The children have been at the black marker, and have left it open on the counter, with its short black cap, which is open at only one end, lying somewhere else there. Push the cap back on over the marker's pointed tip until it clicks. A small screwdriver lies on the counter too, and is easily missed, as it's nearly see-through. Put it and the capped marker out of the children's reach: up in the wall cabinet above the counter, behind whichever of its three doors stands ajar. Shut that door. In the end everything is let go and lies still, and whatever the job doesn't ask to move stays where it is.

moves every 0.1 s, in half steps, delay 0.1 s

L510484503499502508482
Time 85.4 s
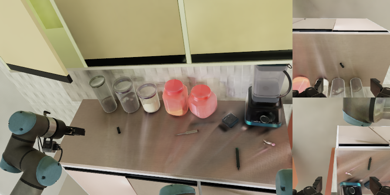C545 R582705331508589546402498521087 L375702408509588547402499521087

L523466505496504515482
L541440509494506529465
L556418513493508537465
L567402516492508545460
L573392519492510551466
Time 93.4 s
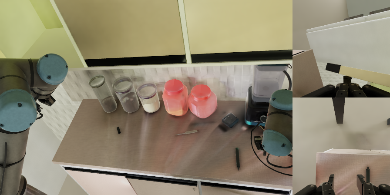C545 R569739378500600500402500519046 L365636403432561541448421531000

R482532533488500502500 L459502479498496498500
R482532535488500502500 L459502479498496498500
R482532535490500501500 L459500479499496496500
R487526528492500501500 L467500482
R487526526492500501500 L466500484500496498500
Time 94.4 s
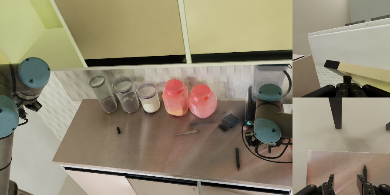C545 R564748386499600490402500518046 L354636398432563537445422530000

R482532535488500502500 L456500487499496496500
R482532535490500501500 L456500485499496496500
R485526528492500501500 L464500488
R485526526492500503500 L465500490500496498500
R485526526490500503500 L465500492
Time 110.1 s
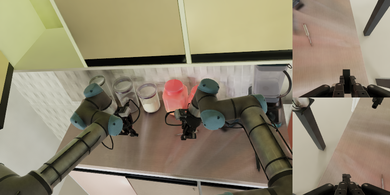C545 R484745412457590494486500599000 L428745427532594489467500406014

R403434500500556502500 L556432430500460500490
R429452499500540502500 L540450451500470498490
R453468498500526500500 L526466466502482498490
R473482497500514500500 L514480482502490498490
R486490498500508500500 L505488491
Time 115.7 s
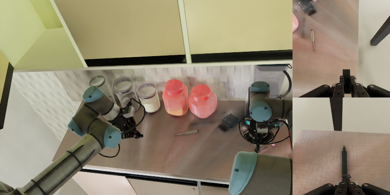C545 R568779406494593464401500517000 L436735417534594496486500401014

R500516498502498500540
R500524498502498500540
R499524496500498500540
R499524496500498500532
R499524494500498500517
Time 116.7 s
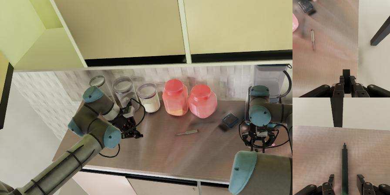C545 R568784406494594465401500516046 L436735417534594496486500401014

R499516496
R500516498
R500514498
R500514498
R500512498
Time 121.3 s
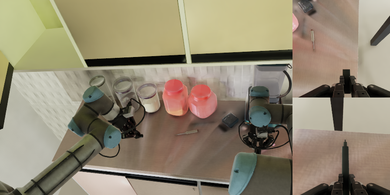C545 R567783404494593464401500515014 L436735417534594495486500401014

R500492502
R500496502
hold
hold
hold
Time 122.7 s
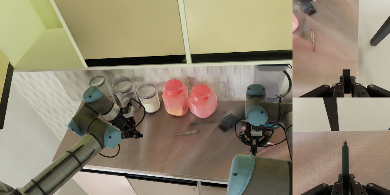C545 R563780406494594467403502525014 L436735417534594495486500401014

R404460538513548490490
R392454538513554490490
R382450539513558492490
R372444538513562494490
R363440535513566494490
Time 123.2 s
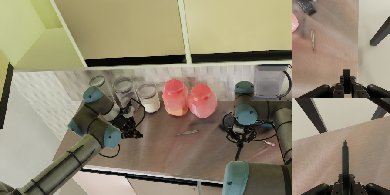C545 R548774412492597476413505549014 L436735417534594495486500401014

R355436532514568496490
R348432529512570498490
R344430524512570502490
R341426518511570505490
R340424512509570507490
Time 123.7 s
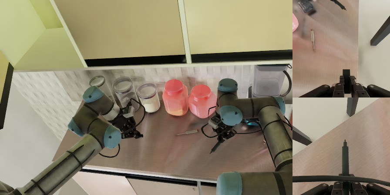C545 R526765417487598486436502576014 L436735417534594495486500401014

R341422506505570509490
R343422500503570512490
R346422495502568514490
R350422491500564516490
R355424486498560516490
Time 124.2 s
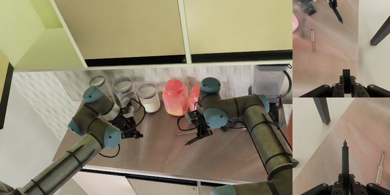C545 R503754418479598496467497594014 L436735417534594495486500401014

R363426481498556516490
R372430478496552517490
R384434476496548515490
R396440475494542515490
R408446477494536513490
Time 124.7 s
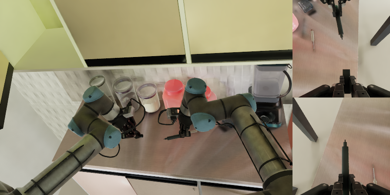C545 R484744416471596501494497600014 L436735417534594495486500401014

R423454480494530513490
R439462481495524511490
R456472485497518506490
R472482489499510504490
R485490494498506502490
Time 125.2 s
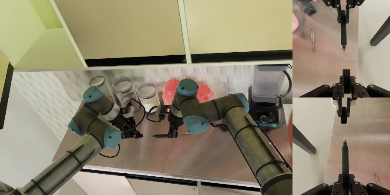C545 R472737413465594504511500599014 L436735417534594495486500401014

R492494497
R496496499
R498498498
hold
hold
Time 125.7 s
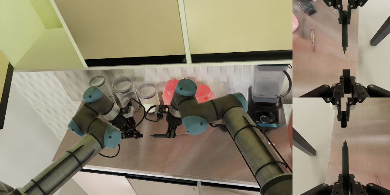C545 R470736412465593504513500599014 L436735417534594495486500401014

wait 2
L508502501
L516504500
L520506499
L522504499
L520504499
L520502499
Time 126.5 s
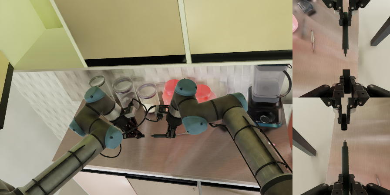C545 R470736412465593504513501599014 L437736417534594495486500401014

L520500499
L524500499
L526500499
L528500496
L528500496
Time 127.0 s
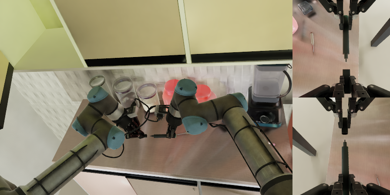C545 R470736412465593504513501599014 L440736417534594496486500401014

L526500497
L524500497
L522500497
L520500497
L518500500
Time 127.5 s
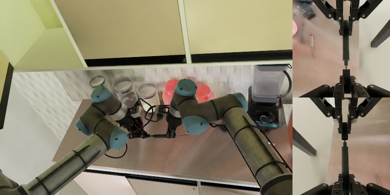C545 R470736412465593504513501599014 L444736416534594496486500401014

L516500500
L514500500
L512500500
L512500498500502498490
L512500498
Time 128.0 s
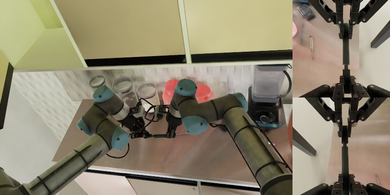C545 R470736412465593504513501599014 L446736416534594495486500401014

L510500499499504496490
L510500499
L510500499500502500490
L510500499500498502490
L510500499501496504490
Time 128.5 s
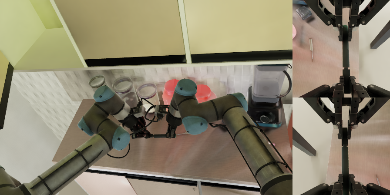C545 R470736412465593504513501599014 L448736416535593495485500401014

L510500501501492504490
L508500501500494500490
L510500501
L510498499500502498490
L510498499500508498490
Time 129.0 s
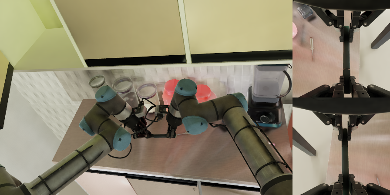C545 R471736412465594504513501599014 L448736416534594496488500401014

L508498499500508498490
L508498499500508500490
L504498499
L504498499
L504498499
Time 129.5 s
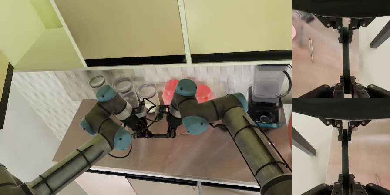C545 R471736412465594504513501599014 L449736415534594495485500401014

L504498499
L504498499
L504498499
L506498499
L506498499
L506498499
L506498499
L506498499
R496498501 L506498499
R496498501 L506498499
R496498501 L506498499
R496498501 L506498499
R496498501 L506498499
R496498501 L504498499
R496498501 L502498500
R496498501 L500498500
R496498501 L498498500
R496498501
R496498501
R496498501
hold
hold
hold
L498500500
L496500501
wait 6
L498502500
hold
hold
hold
hold
R502500500500500500518
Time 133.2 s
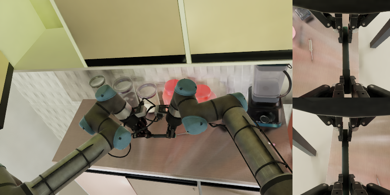C545 R470736412465593504513501599014 L448736416534594494484500401014

R502500500500500500518
R502500500500500500518
R502500500500500500518
R502500500500500500510
hold
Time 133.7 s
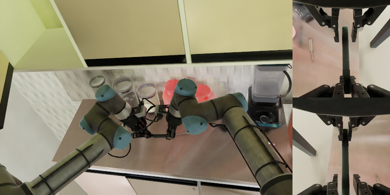C545 R470736412465593504513501599032 L448736416534594495484500401014

hold
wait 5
R527480493500500500514
R557460487500500500514
R589434467500500500514
R611416450500500500514
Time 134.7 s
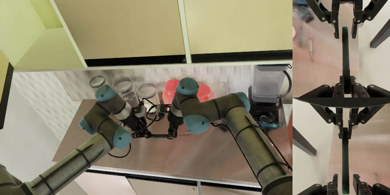C545 R473734412465593504513501599038 L448736416534594494484500401014

R625404434
R633398423
R603422437
R569446455
R539470473
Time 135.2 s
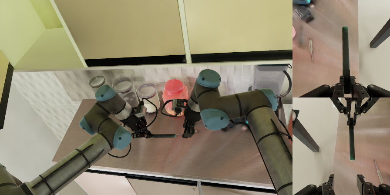C545 R491720403465593504513501599046 L448736416534594494484500401014

R519486488
R509494495
R504498498
hold
hold
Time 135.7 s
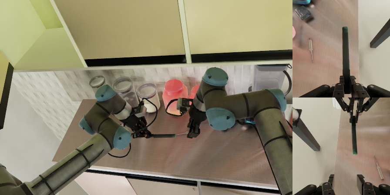C545 R495718400465593504513501599046 L448736416534594494484500401014

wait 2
L492486503500496498490
L475448511500482498490
L448392523501464496490
L411326529503440492490
L371264528504420487490
L388300520503432490490
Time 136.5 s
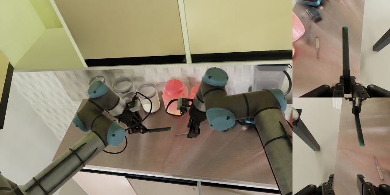C545 R495717400465593504513501599046 L445728417536593498493500400014

L355266504504420485490
L389328496503440490490
L354290476504426483490
L322262448503414479490
L351304452504428481490
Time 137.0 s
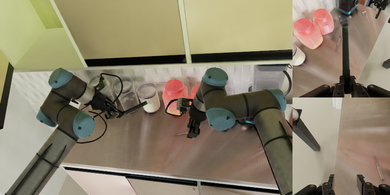C545 R494718400465593504513501599046 L424693419540590516534502406014

L327286425503420477490
L371348438502440484490
L354336416503434479490
L348340398503432477490
L351348392503434477490
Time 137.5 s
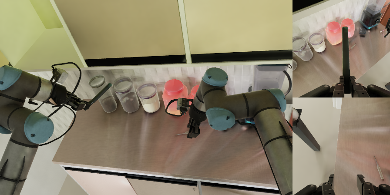C545 R494718400465593504513501599046 L401664410539586533567498426014

L377376403503446479490
L415418430502462486490
L448452456501478492490
L473476477501488496490
L487488490500494498490
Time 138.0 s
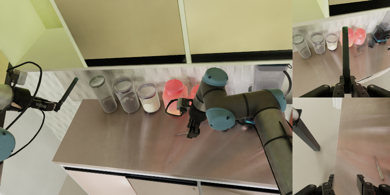C545 R494718400465593504513501599046 L385647397537582544583492444014

L493496495
L496498497
hold
hold
hold
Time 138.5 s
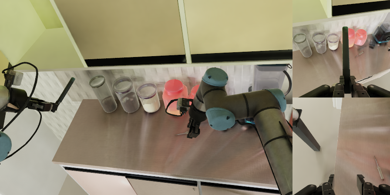C545 R495718400465593504513501599046 L383646396537581545584491446014

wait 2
L501496510
L499484538498492502490
L496468579497482504490
L492454628495470507490
L486446675493460507490
L477444719493450509490
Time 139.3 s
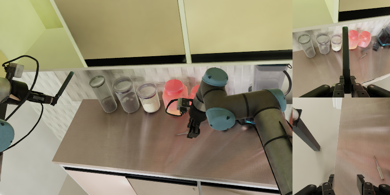C545 R495718400465593504513501599046 L383643402534582545586492450014

L469454750493444511490
L473468701495456509490
L464484710495454509490
L458498713495452509490
L449512722495450509490
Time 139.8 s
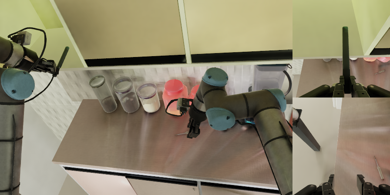C545 R495718400465593504513501599046 L379635436517585549597495475014

L445524717497452508490
L447532690497458508490
L456530645499468506490
L470524595499478504490
L483516555499486504490
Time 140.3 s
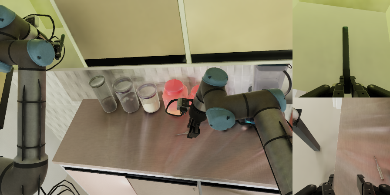C545 R495718400465593504513501599046 L372638465502586550600499498014

L492510529498492502490
L496506515
L499504508
L499502504
hold
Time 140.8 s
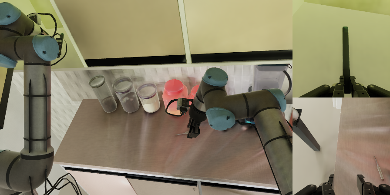C545 R495718400465593504513501599046 L370639471499587550600500502014

hold
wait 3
L500512502496502501490
L501524506492502499490
L501530508490502499490
L501532510488500500490
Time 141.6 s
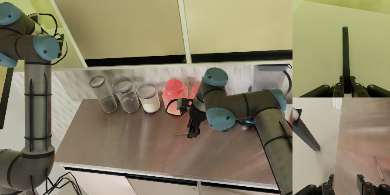C545 R495718400465593504513501599046 L370641471499588548600500502014

L501532510488500500490
L501526508490500499490
L501522506492500499490
L501514504494500501520
L500510502496500501520
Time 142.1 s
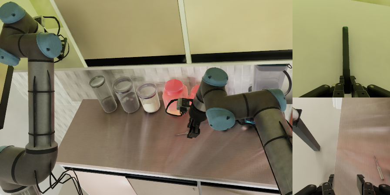C545 R495718400465593504513501599046 L370645472499590543600500502014

L500506500498500500520
L500502500498500500520
L500502500500500500519
hold
hold
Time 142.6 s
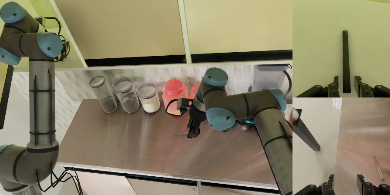C545 R495718400465593504513501599046 L370646473499591542600500502034

hold
hold
hold
hold
hold
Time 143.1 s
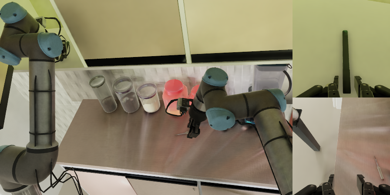C545 R495718400465593504513501599046 L370646473499591542600500502034

hold
L501472476508500499500
L502446449516500500500
L502422417522500501500
L505406395528500500500
L503426411522500501500
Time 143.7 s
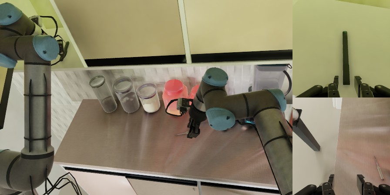C545 R495718400465593504513501599046 L370642469499589546600500502034

L502448437516500500500
L501472464508500501500
L502486482
L501494492
L501498496
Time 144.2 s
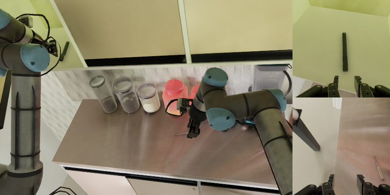C545 R495718400465593504513501599046 L370633458499584554600500502034

hold
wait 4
L504502499500502500500
L513508494500506502500
L530516484501514506500
L547526470501522510500
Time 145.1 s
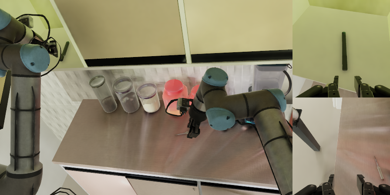C545 R495718400465593504513501599046 L371633458498584554600500502034

L565540454502530514500
L577556440502538518500
L587572424503546520500
L592590412505550522500
L592608402505556524500
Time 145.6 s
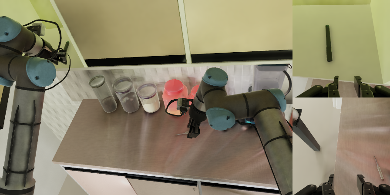C545 R495718400465593504513501599046 L381640450501584554599508485034

L589626394505558526500
L581640389505558528500
L573650388507558527500
L563656389507556525500
L551656397507554525500
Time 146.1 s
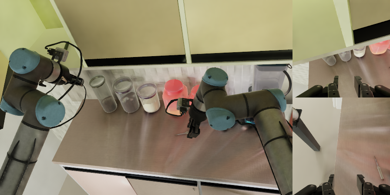C545 R495718400465593504513501599046 L394659434506583555588521458034

L541648406507548521500
L532634419506542519500
L524614434506534515500
L516584452505526511500
L510556470503516508500
